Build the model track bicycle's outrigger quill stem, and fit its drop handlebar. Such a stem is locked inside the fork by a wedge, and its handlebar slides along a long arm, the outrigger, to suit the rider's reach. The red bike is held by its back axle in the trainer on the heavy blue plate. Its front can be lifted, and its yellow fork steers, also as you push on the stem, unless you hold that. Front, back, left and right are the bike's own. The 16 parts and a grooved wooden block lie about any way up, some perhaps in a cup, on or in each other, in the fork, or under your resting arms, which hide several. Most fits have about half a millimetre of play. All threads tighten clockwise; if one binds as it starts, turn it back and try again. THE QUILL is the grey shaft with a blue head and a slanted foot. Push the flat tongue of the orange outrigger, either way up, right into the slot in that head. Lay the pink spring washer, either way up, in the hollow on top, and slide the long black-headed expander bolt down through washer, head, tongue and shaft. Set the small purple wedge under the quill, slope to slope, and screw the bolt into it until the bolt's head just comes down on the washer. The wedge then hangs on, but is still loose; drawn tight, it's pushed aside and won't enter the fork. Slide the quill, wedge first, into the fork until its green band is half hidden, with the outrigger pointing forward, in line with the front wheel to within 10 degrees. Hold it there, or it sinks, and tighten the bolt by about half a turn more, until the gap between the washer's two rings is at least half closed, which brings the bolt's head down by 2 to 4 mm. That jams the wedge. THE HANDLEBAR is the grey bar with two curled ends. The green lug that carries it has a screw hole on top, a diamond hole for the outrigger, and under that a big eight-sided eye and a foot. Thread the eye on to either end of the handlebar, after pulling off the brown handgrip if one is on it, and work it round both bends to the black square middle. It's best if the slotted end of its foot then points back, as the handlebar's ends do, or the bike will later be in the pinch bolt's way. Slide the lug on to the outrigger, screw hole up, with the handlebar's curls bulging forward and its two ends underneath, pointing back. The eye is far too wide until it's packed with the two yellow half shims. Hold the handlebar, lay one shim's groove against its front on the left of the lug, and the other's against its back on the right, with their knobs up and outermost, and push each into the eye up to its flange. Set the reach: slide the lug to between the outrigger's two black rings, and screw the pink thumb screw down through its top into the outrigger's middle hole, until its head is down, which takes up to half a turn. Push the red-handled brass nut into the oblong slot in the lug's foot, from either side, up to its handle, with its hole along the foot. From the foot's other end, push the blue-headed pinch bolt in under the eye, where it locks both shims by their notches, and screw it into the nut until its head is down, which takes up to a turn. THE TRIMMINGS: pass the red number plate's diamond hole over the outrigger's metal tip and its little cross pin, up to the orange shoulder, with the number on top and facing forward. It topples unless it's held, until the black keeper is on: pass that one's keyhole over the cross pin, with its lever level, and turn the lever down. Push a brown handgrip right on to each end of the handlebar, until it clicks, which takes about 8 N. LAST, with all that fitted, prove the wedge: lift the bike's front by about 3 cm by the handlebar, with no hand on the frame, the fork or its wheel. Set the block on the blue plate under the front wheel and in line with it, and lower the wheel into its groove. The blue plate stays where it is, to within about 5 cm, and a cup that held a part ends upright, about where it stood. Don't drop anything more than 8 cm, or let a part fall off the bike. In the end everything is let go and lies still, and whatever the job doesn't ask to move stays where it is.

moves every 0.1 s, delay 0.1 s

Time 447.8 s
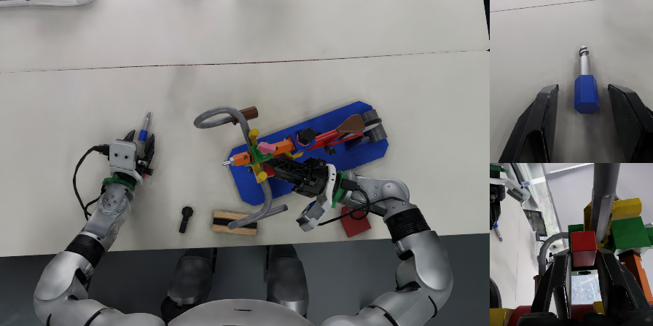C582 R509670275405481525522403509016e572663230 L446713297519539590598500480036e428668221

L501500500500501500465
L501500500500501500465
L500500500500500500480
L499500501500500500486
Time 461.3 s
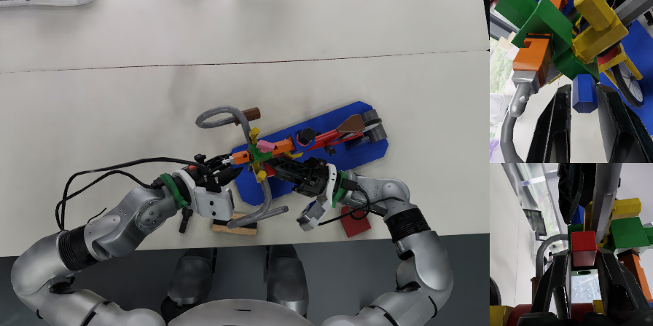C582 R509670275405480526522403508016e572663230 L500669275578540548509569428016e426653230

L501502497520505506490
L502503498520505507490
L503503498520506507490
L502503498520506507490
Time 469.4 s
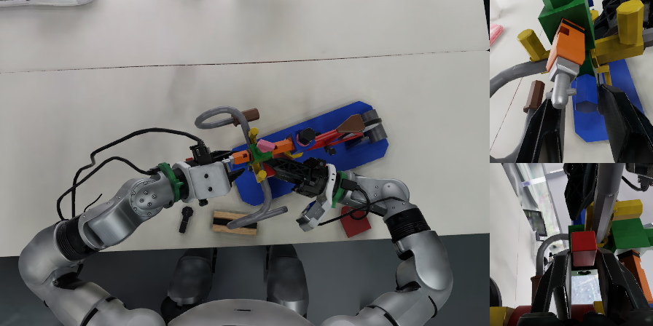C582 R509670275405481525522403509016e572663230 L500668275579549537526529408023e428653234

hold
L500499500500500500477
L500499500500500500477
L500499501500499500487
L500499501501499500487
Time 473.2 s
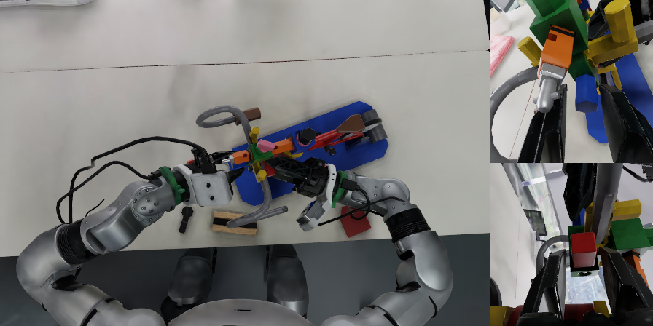C582 R509670275405481525522403508024e572663230 L500668275578546541522542412022e427653232

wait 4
R504501499 L496497498500500500508
R507502498 L491495496500500500508
R512504497 L484489491501500500505
R515504498 L481485488
R516504498 L476480485
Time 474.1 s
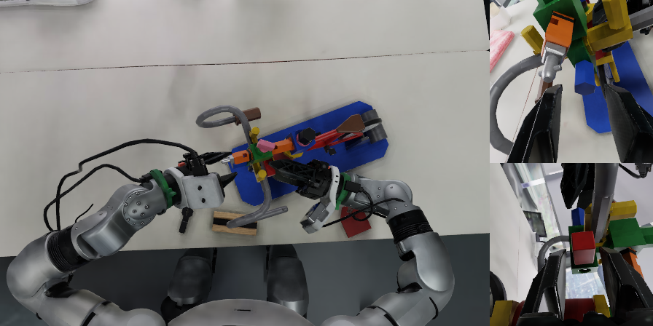C582 R511670274405480525523403509024e572662230 L495667273577548542522541412030e425651228

R516504497 L474476483502502498500
R512503499 L482478488503502498500
R518504497 L492482497509504503500
R524506495 L495486505514504509500
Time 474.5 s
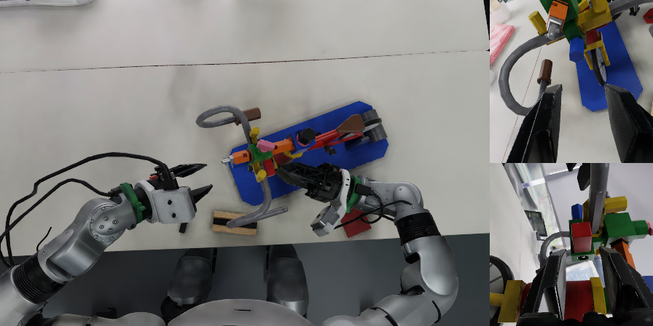C582 R516671273405479525523403509024e573662229 L487663268577549541521541411030e420642217

R520505496 L489495510515503515500
R510504499 L487497511516502516500
R504502501 L486499511515502516500
R503502501 L485499511515502517500
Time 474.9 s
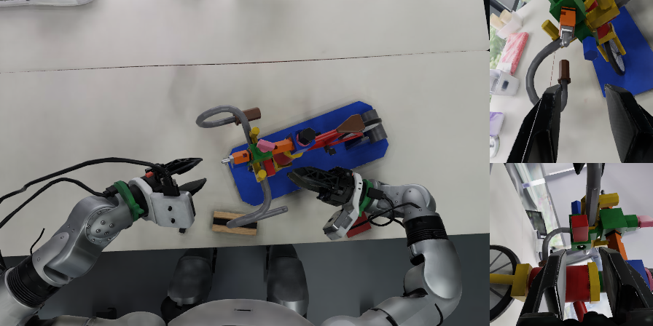C582 R521672271405480525523403509024e574661228 L484660271572552546509559420030e420639216

R502501501 L486498511515503517500
R502501501 L486497512516503517500
R502501501 L487497511516503516500
L487497511516504516500
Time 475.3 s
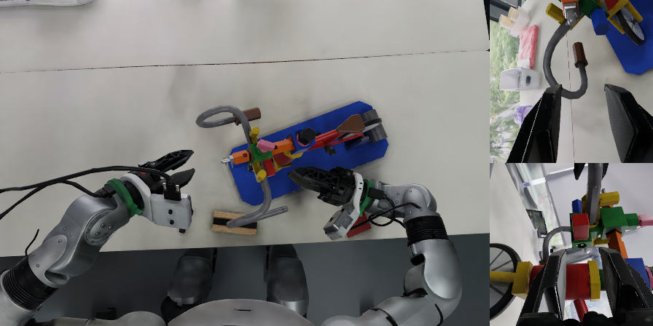C582 R521673271405480525523403509024e574661228 L480659274563556554493573432030e421637216

L489496510516505516500
L489496510516505516500
L490496510516506516500
L492496509516506516500
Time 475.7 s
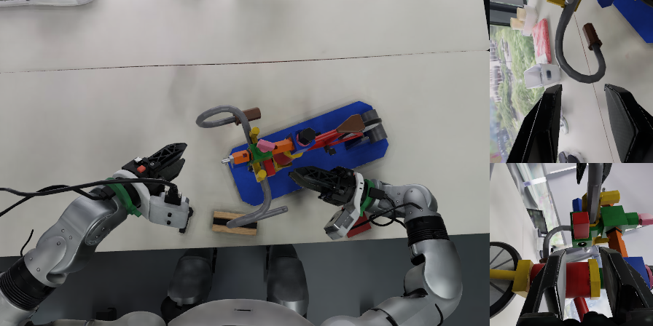C582 R521673271405480525522403509024e574661228 L477657277557555561475582449030e421636215

L494496509516507515500
L495497507515508515500
L496496507515508514500
L498495506515509514500
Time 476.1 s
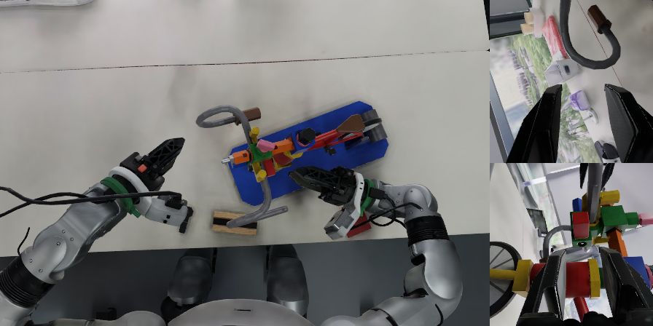C582 R521673271405480525522403509024e574661228 L476655279554553566456584468030e421636215

L500493506516509513500
L501493506516509513500
L503492505516510513500
L505490504516510512500
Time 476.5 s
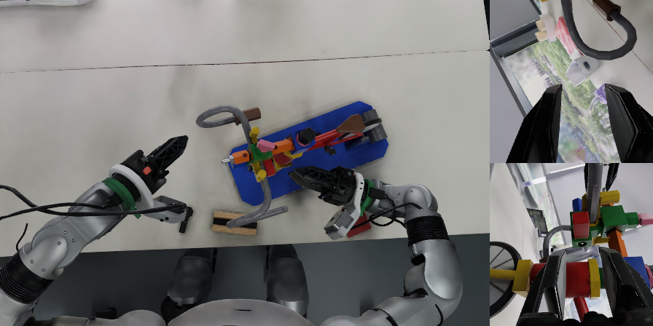C582 R521673271405480525522403509024e574661228 L477652281555547569441580492030e421637217

L507488503516510512500
L508488502515510511500
L511486501516510510500
L511486499515510510500
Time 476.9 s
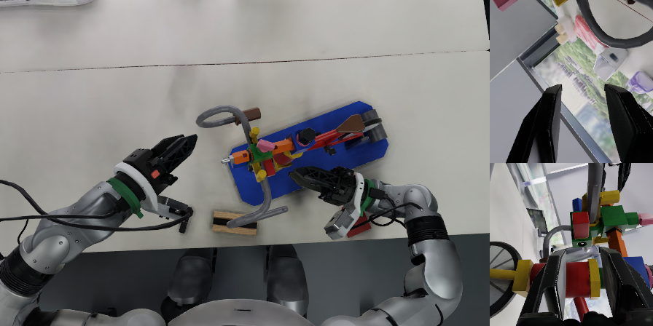C582 R521673271405480525522403509024e574661228 L481647281559540570432571517030e421638220

L514484496516511509500
L516485494515512509500
L518487491514512509500
L519489488514513509500
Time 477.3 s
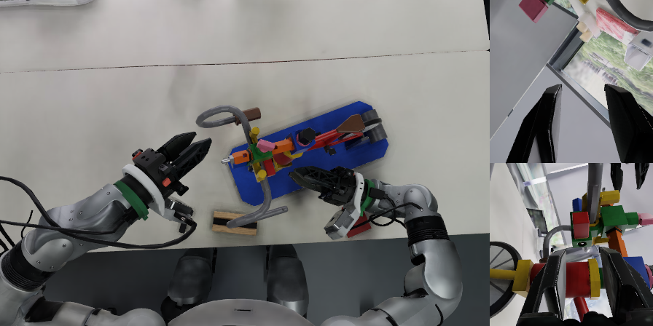C582 R521673271405480525522403509024e574661228 L487640279566532568430558541030e422639224

L519495485512514510500
L520498483511515511500
L519504481510515512500
L517509480508515512500
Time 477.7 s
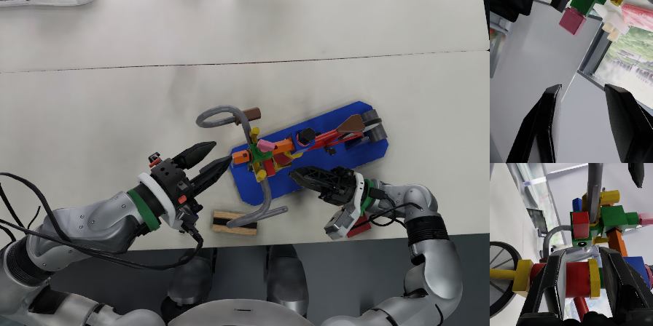C582 R521673271405480525522403509024e574661228 L495637273575529560434542562030e424639228

L515515479506515513500
L513518478505516514500
L510523478504515516500
L508526478503515516500
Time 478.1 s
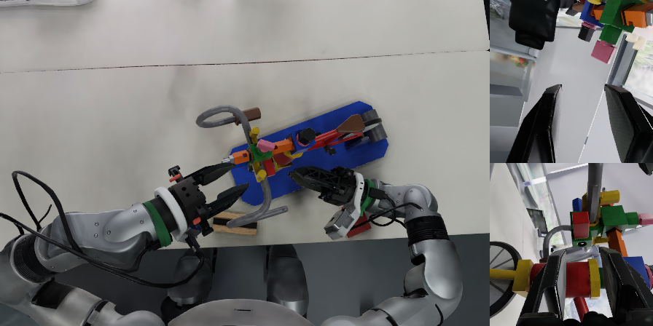C582 R521673271405480525522403509024e574661228 L501641265580536547443526578030e426638231

L504529479502515517500
L501531480501514517500
L499521488501509511500
L498520490500507510500
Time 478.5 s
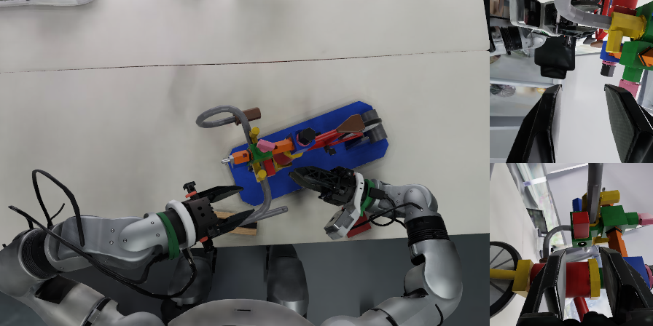C582 R521673271405480525522403509024e574661228 L503649257580550534455513588030e427638234

L497519491500507510500
L496520490500508511500
L497514494500505508500
L496512495500504506500
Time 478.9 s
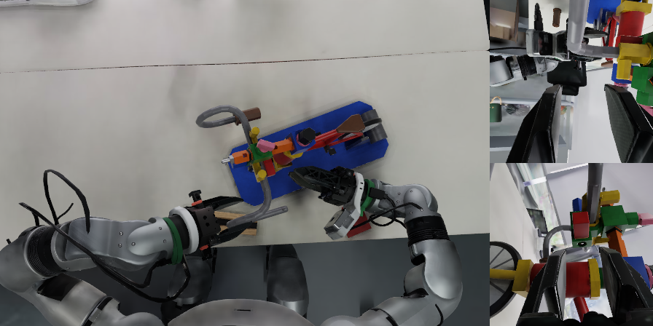C582 R521673271405480525522403509024e574661228 L502655253577558527462507592030e428638235

L496511496499503506500
L496511496499503506500
L497510496499503505500e503504505
L497510496499503505500e503505505
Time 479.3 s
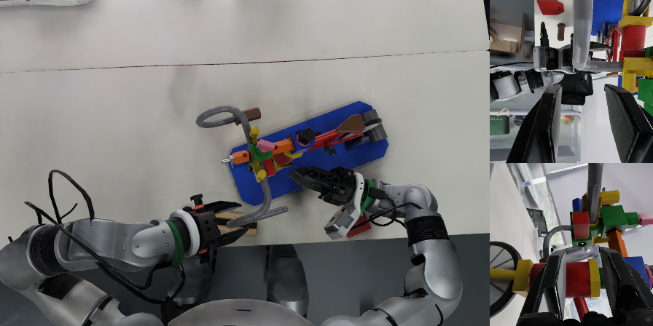C582 R521673271405480525522403509024e574661228 L502658251574563523467504594030e429638236

L496509497500503505500
L496508498500502505500
L497505499500501503500
L498503500
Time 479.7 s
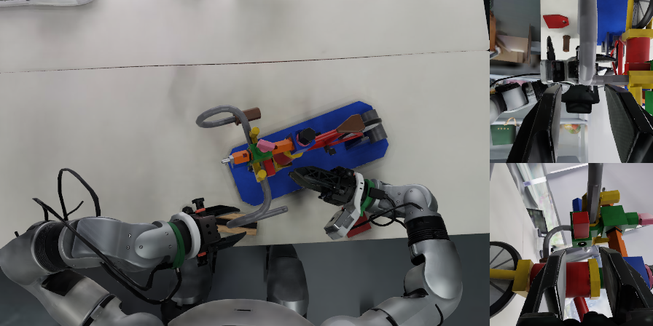C582 R521673271405480525522403509024e574661228 L501661249571567520471502596030e430639237

L499502500
L499502501
L499502501
L499501502
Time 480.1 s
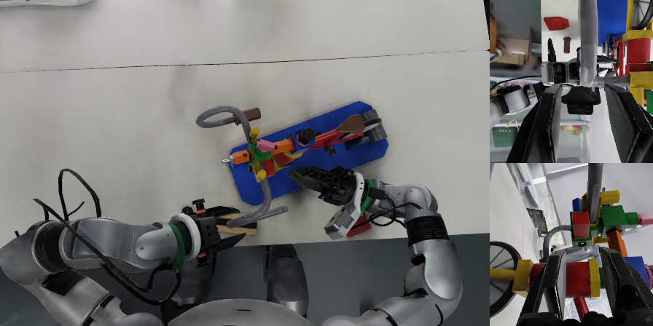C582 R521673271405480525522403509024e574661228 L501661249571567521471501596030e430639237

hold
hold
hold
R508498493502498493522
R517497486504495486522
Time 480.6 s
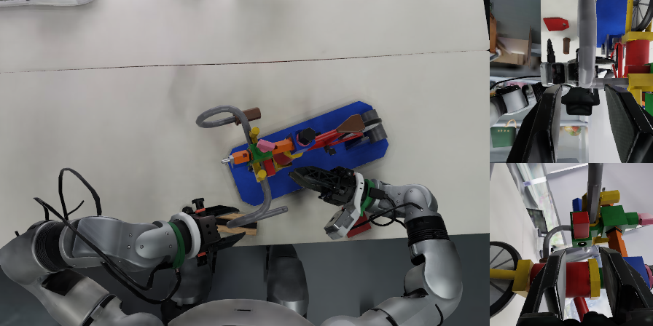C582 R522673271405481525521403508029e575660227 L500661250571568520471502596030e430639237

R520498482506494480512
R518500483506494480500
R517502487506496480500
R517504490506498480500
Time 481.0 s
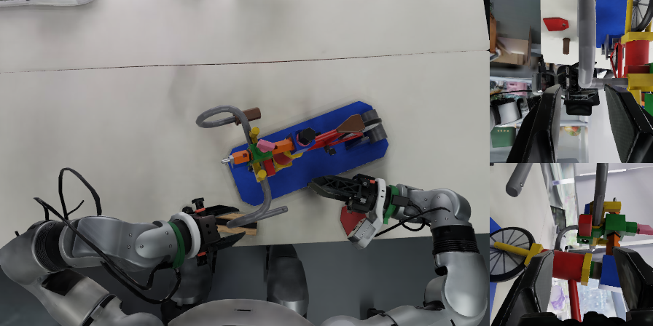C582 R530672266402503520498400503045e579652224 L500661250571568520471502596030e430639237

R518506494507499479500
R518508497508500479500
R519510499509501479500
R520510501509502479500
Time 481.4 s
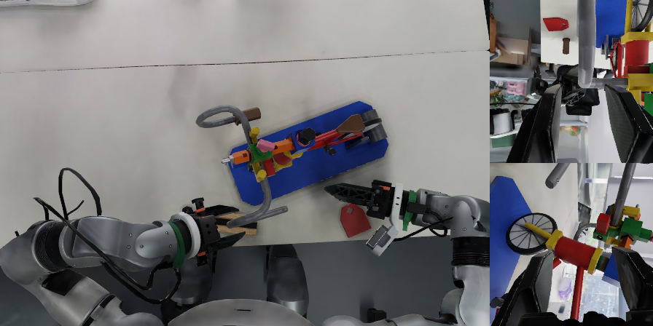C582 R537674264406525521473404495045e581645220 L500661250571568521471502596030e430639237

R521511502509503479500
R522510504509503479500
R523510504509503479500
R525510505509502479500
